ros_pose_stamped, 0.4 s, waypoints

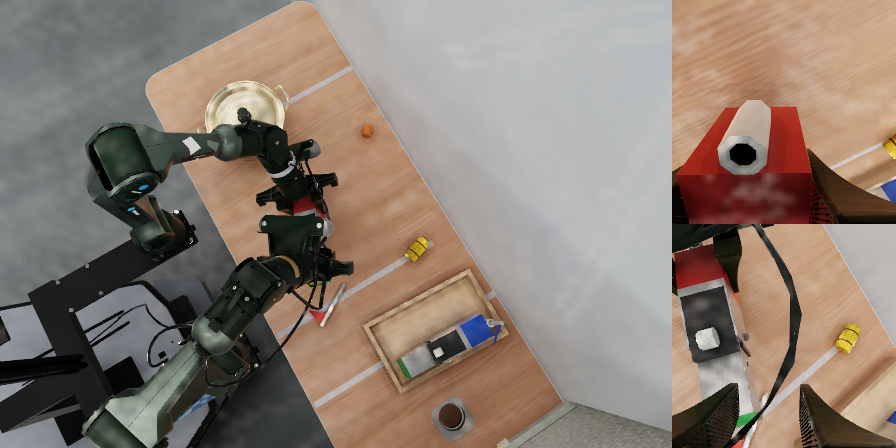R 252 -76 194, 47 9 -88, 76 -55 35, 35. L 286 38 64, 11 -50 -86, 91 -30 29, 48. Camera 213 -201 1102, 10 18 -98, 87 -49 0
right_pose: {position: {x: 0.2521, y: -0.0765, z: 0.1939}, orientation: {x: 0.848, y: 0.469, z: 0.235, w: 0.075}}
right_gripper: {position: 0.0350}
left_pose: {position: {x: 0.2862, y: 0.0379, z: 0.0636}, orientation: {x: 0.801, y: 0.536, z: -0.098, w: 0.246}}
left_gripper: {position: 0.0476}

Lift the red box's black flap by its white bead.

right_pose: {position: {x: 0.2594, y: -0.0240, z: 0.1945}, orientation: {x: 0.764, y: 0.576, z: 0.289, w: 0.040}}
right_gripper: {position: 0.0361}
left_pose: {position: {x: 0.3327, y: 0.0244, z: 0.0766}, orientation: {x: 0.812, y: 0.472, z: -0.130, w: 0.319}}
left_gripper: {position: 0.0032}
